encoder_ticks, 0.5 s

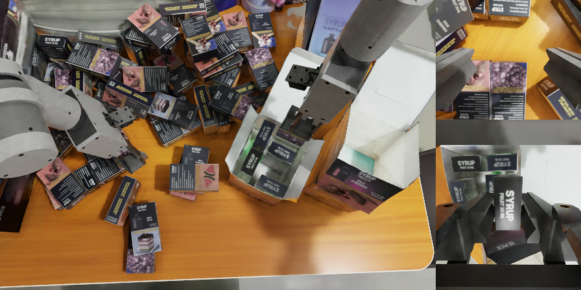R joints 158 -79 -99 -58 25 122 -35, 545 -237 208, 0 0 -100, 87 -49 0, 25. L joints 24 90 -24 -51 -59 72 -6, 550 68 72, 11 -18 -98, -84 -54 1, 67. Camera 353 -82 728, 28 -3 -96, -2 -100 2
3849,1146,918,1385,2332,3433,1651,25,2324,3070,1772,1467,1374,2868,1979,67

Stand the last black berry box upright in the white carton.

3850,1151,920,1396,2333,3429,1635,18,2328,3071,1774,1473,1377,2858,1981,68
